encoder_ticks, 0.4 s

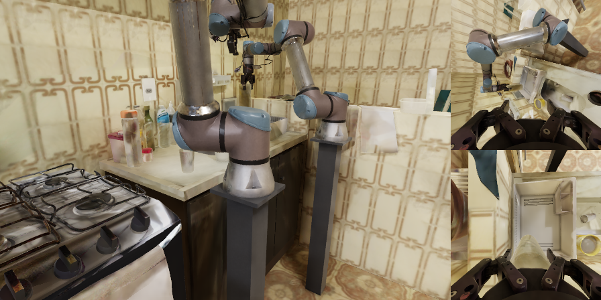R joints 59 -57 64 -97 -90 -30, 683 -648 418, 0 0 -100, 1 100 0, 82. L joints 28 -106 116 -154 -96 -86, 350 -45 651, 30 -76 -58, -22 54 -82, 87. Camera -404 1016 546, 59 -76 -28, -79 -61 0
2717,1400,2780,944,1020,1705,82,2364,841,3363,296,960,1070,87

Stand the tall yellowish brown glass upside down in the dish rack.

2729,1435,2857,836,1021,1717,42,2364,841,3363,296,960,1070,88
